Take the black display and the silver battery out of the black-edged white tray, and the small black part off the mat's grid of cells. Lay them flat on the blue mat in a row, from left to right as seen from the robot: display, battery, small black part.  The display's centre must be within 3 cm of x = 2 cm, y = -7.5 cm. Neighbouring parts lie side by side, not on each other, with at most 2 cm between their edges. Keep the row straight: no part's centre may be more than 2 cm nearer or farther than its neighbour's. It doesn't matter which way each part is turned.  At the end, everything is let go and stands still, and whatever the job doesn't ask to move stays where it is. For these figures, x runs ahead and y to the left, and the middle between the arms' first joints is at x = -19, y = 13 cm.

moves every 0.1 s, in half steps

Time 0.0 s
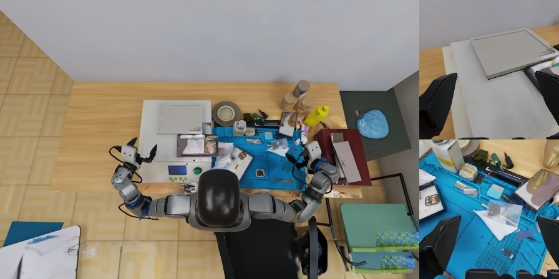C571 R596717318458561567587506549082e590704252 L444697319534528590594498465082e440713256

R502512498494492491460
R505522497489482483460
R509540496482468472460
R513552495475460462474e517456514
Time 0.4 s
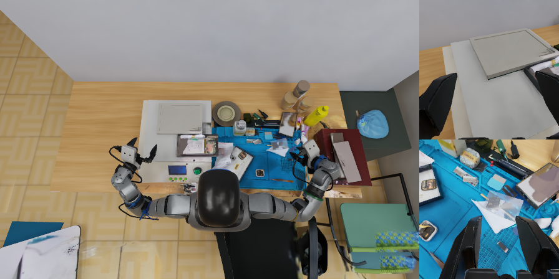C571 R597720318458567560583502556036e591702253 L444697319534528590594498465082e440713256

R514560491472456457487e519450518
R513562488472456459500
R510562490473456462500
R516562491472454457500
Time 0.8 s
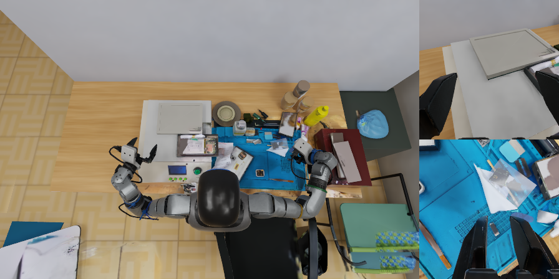C571 R599731317466587534561493579023e594695259 L444697319534528590594498465082e440713256

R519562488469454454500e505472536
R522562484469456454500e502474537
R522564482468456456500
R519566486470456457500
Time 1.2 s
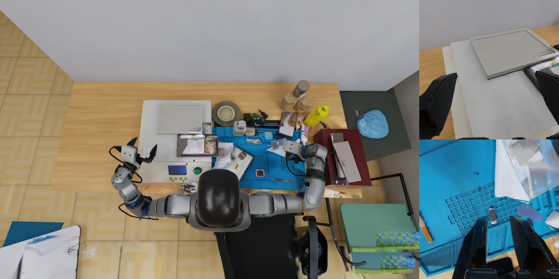C571 R601740315482597514537494593023e594692265 L444697319534528590594498465082e440713256

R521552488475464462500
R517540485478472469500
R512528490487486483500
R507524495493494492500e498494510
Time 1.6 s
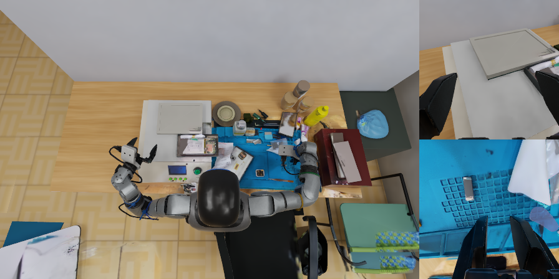C571 R603749314500600499518501598023e593693269 L444697319534528590594498465082e440713256

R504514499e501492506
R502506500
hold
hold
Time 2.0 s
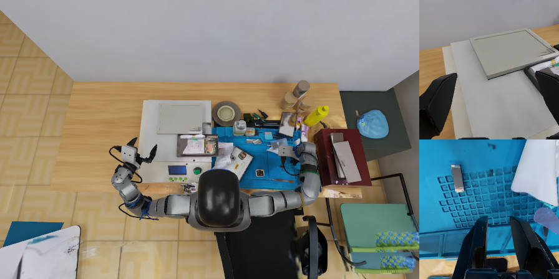C571 R604750313501600497517502598023e593693270 L444697319534528590594498465082e440713256

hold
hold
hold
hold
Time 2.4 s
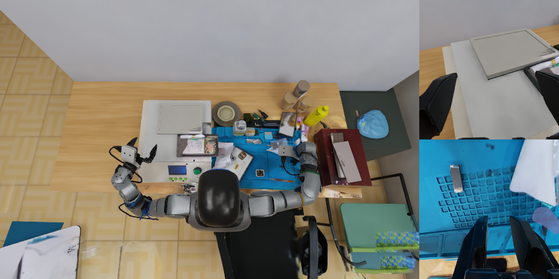C571 R604750313501600498518502598023e593693270 L444697319534528590594498465082e440713256

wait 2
R488492489
R476484480500496500500
R461484473502494500500
R458488479504494501500
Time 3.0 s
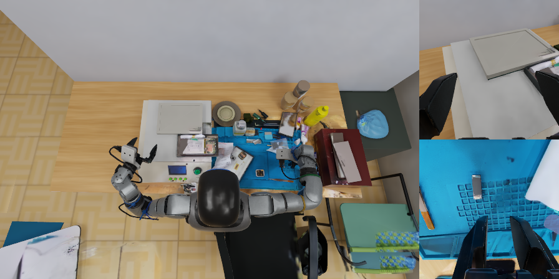C571 R600749309501600497515503599023e594690266 L444697319534528590594498465082e440713256

R461494481504494501500
R472494490504496499500
R477494491e502478490
R483494492502498498500e502478492
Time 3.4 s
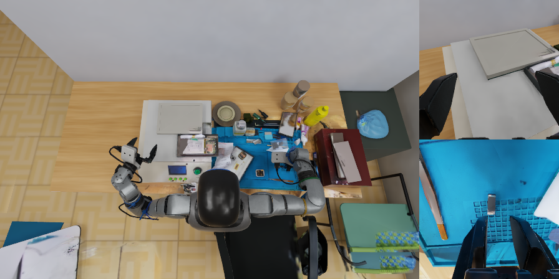C571 R594748306501600499512501599023e595687262 L444697319534528590594498465082e440713256

R484498488
R485504484
R493506492
R498510502
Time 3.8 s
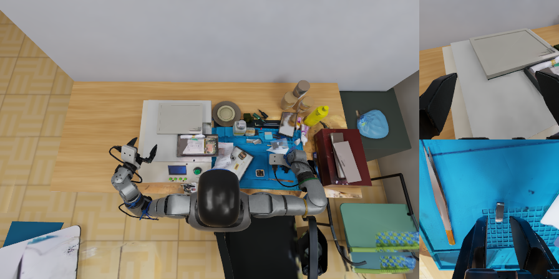C571 R592748305500600499512501599023e595685262 L444697319534528590594498465082e440713256

R501512504
R506510499
R509504498
R506502499
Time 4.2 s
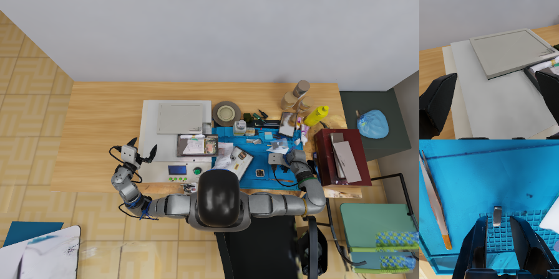C571 R591750305499600499512501599023e595687262 L444697319534528590594498465082e440713256

R504502499
R504502499
hold
hold
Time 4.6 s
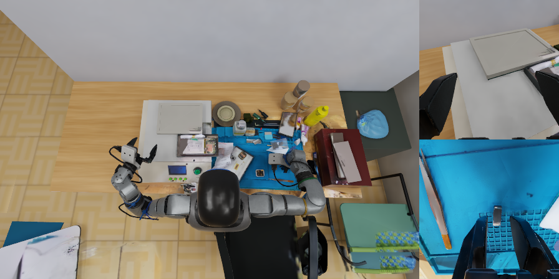C571 R592750305500600499512501599023e595687262 L444697319534528590594498465082e440713256

hold
hold
R501504496
R501508494
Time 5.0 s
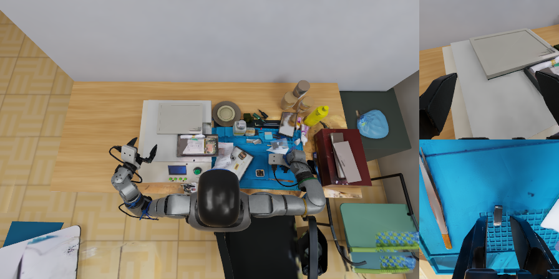C571 R592750305500600499512501599023e595687262 L444697319534528590594498465082e440713256

R501510496
R500510498
R502510498
R502510500
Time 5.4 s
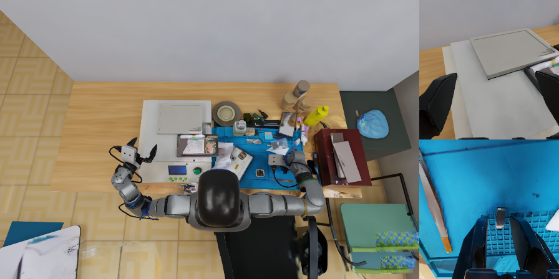C571 R592752305500600499513501599023e595688262 L444697319534528590594498465082e440713256

R502508500
R500508498
R499508496500502502483
R499508496500502502483
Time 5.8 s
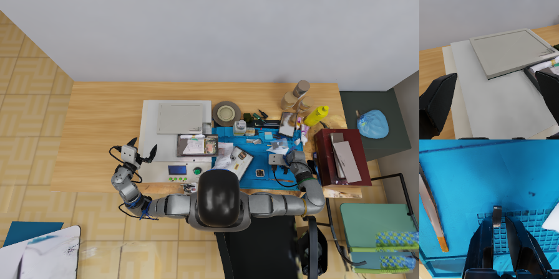C571 R593752305501600500512500599011e595688262 L444697319534528590594498465082e440713256

R497508493498502502493
R497508495
R497508493
R495508495
R496502499
R496496501
R495486503
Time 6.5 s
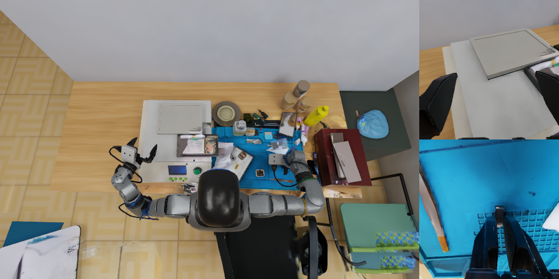C571 R593752305501600499513501599008e595688262 L444697319534528590594498465082e440713256

R497478505
R497474505
R497474505
R495482503
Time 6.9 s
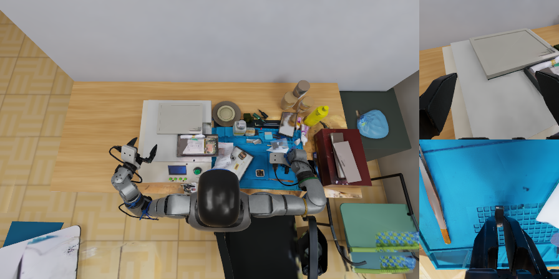C571 R593748306501600499513501599008e595686262 L444697319534528590594498465082e440713256

R496490501
R498496502
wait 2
R500496502
hold
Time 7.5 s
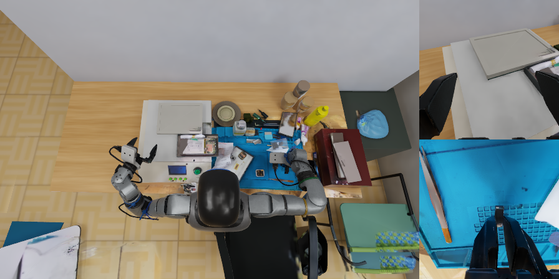C571 R593747306501600499513501599008e595685262 L444697319534528590594498465082e440713256

hold
hold
hold
R492502507500494500500
R483504511500490500500
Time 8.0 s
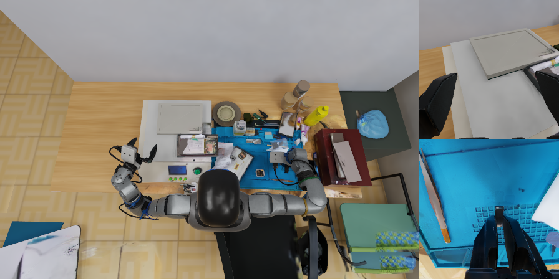C571 R592747307500600500512500599008e595686263 L444697319534528590594498465082e440713256

R472506516500482500500
R466508515498478500500
R475506511498484500500
R480510506497488497500
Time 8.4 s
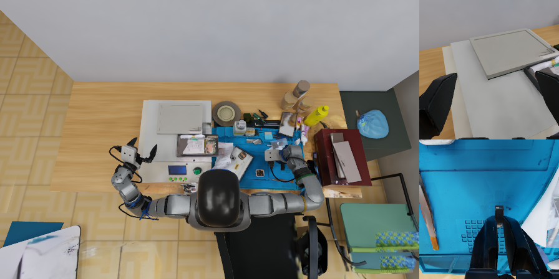C571 R587747310500600500502500600008e594688265 L444697319534528590594498465082e440713256

R482514506497488497500
R485520505498490500500
R496524499
R500520498
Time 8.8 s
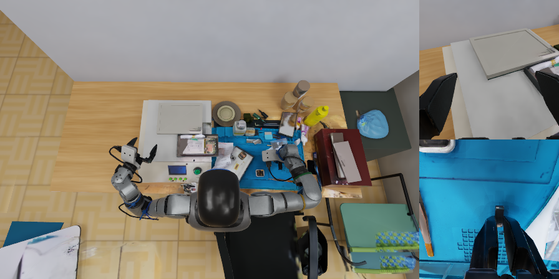C571 R585750311500600499499501600008e594690267 L444697319534528590594498465082e440713256

R498516498
R498512500e499496506
R498512502e499494506
R498510500
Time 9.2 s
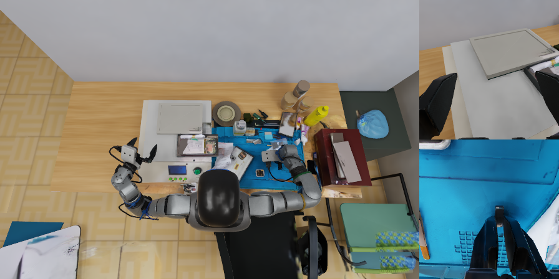C571 R585751311501600499498501600008e594690268 L444697319534528590594498465082e440713256

R497508497500500500515
R497506497500500500515
R497506497500500500510
R497506495
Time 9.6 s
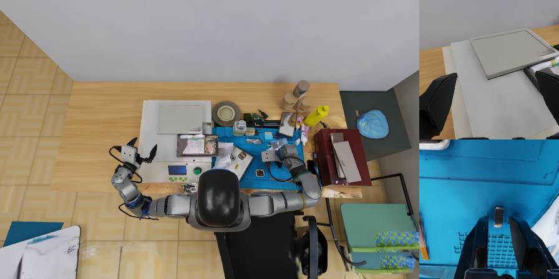C571 R585752311501600499498501600021e593690268 L444697319534528590594498465082e440713256

R497506497
R495506497
R496498499
R498490502
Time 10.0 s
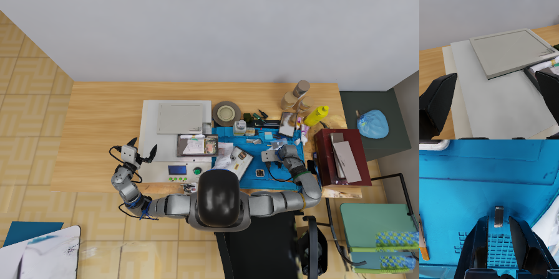C571 R585752311501600500498500600021e594690268 L444697319534528590594498465082e440713256

R498492500
R500492502
R499492504
R501492504
R501492504
R501494504
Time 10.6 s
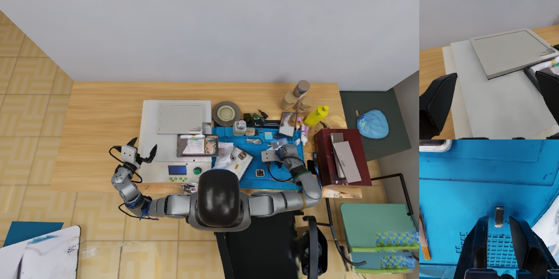C571 R585751311501600499498501600022e594690268 L444697319534528590594498465082e440713256

R501494504
R502496502
hold
hold
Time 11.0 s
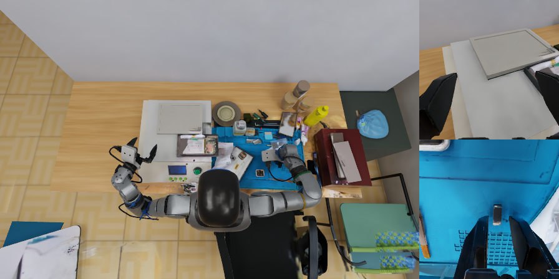C571 R585751311501600500498500600022e594689268 L444697319534528590594498465082e440713256

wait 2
R500492502
R499484504
R491472504500496500524
R485464503500492502524
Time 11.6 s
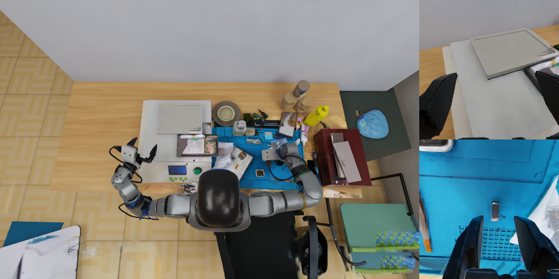C571 R584747312501600500496500600039e594688268 L444697319534528590594498465082e440713256

R464474505500480502512
R449490508500472502500
R432500510498462502500
R427506505496458499500
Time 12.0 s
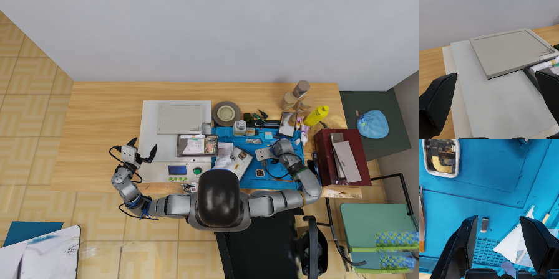C571 R574744314498600500479500598045e593689271 L444697319534528590594498465082e440713256

R423506506498456498500e485512540
R423506504498454498500e483508543
R424508502496454499500
R424512500494456499500
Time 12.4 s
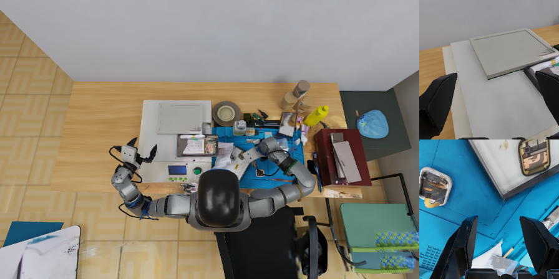C571 R560744316498600500453499588045e590691279 L444697319534528590594498465082e440713256

R453508500497470497500
R459506501498474498500e483496533
R459504501498474498500e483490533
R451506502496472501500
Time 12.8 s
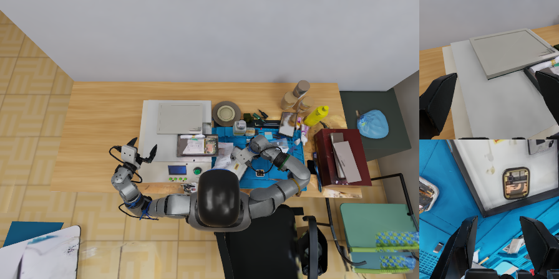C571 R552744317500600500438500578045e586691285 L444697319534528590594498465082e440713256

R467510493494482501500
R476512497496486499500
R477512501498486500500e488490520
R477512503500486500500e485488521
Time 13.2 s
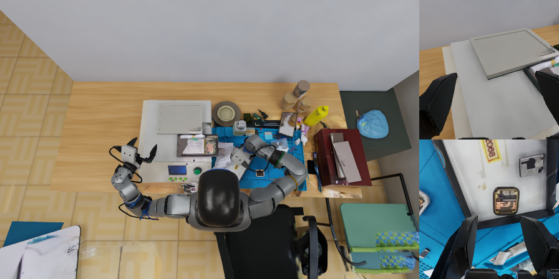C571 R547745317500600498431501572045e584692289 L444697319534528590594498465082e440713256

R482512500498490500500
R489514494496494499500
R490512498
R493514503
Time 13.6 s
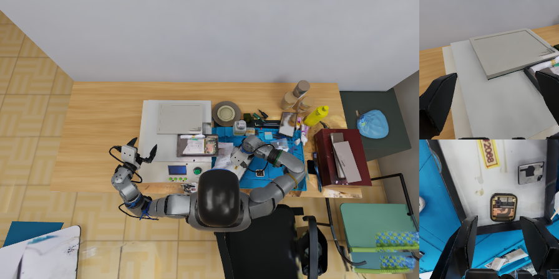C571 R545747316500600497429502570045e583691290 L444697319534528590594498465082e440713256

R493518503e494494509
R495516503e494490509
R496510499
R497508497
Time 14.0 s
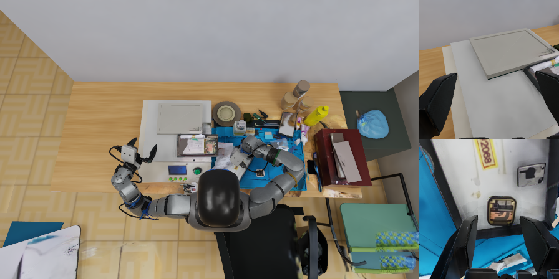C571 R545749317500600497428502569045e582690291 L444697319534528590594498465082e440713256

R496504499
R496502501
R496500501
R496500499
hold
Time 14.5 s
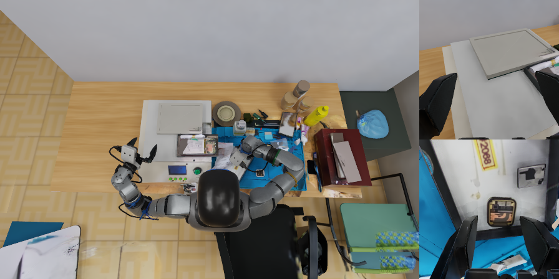C571 R545749317500600497428502569045e582690292 L444697319534528590594498465082e440713256

hold
hold
R496502501
R494504501
R498506502
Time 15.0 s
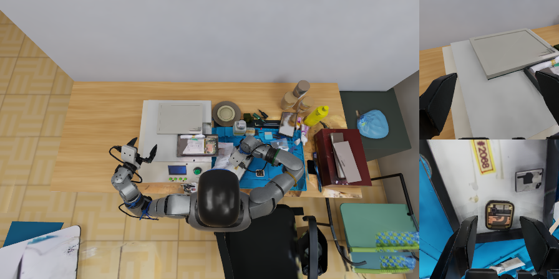C571 R544749316500600497428502569045e581691292 L444697319534528590594498465082e440713256

R502508500
R502510500
R502512498
R504512501
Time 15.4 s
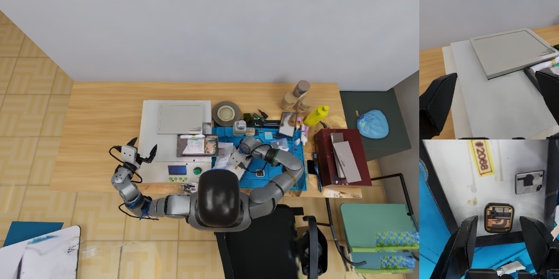C571 R544751316499600497428502569045e581691292 L444697319534528590594498465082e440713256

R504512501e500494502
R504510501e500494502
R505510495
R506510493498502500481
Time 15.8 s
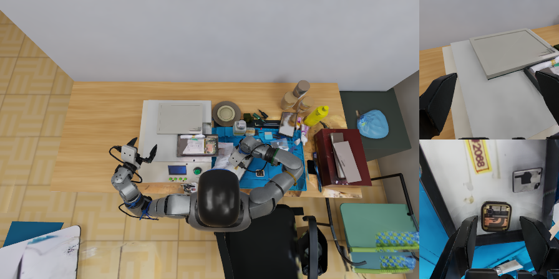C571 R543751318499600499427500568041e581690293 L444697319534528590594498465082e440713256

R506510493498502500481
R506510493496502499489
R506510493496502499494
R506510493496500499494
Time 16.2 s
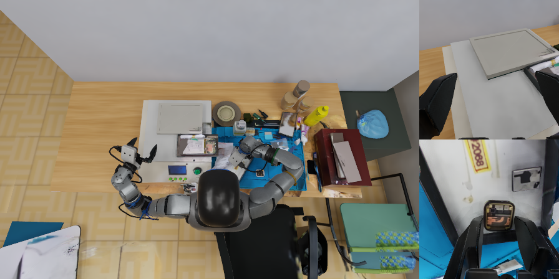C571 R543751318499600499427500569032e581690293 L444697319534528590594498465082e440713256

R504510493496500499494
R502504492498502500504
R497498493
R493488492
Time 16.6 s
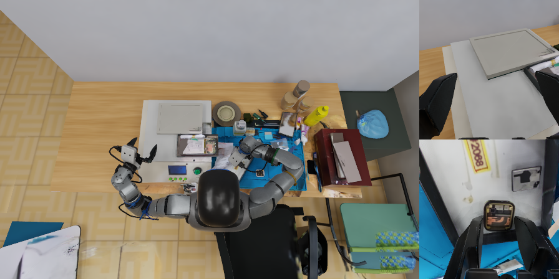C571 R544751318499600499428500569032e581690293 L444697319534528590594498465082e440713256

R491478492
R493468496
R498460502
R500470502
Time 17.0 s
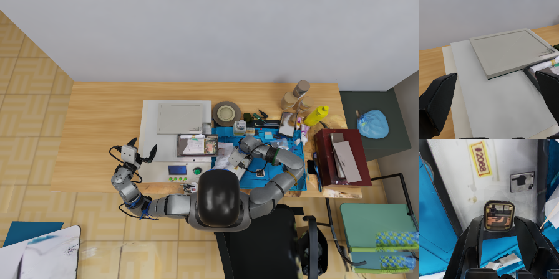C571 R543746316499600497428501569032e581688293 L444697319534528590594498465082e440713256

R498482502e500484502
R497492503e497488503
hold
hold
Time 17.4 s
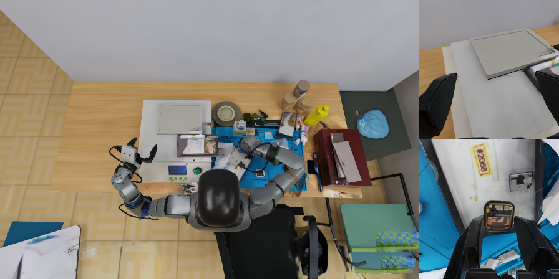C571 R543745316499600497428502569032e581686293 L444697319534528590594498465082e440713256

R500496502
R499496504
R500498502
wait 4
R513498499500490500500
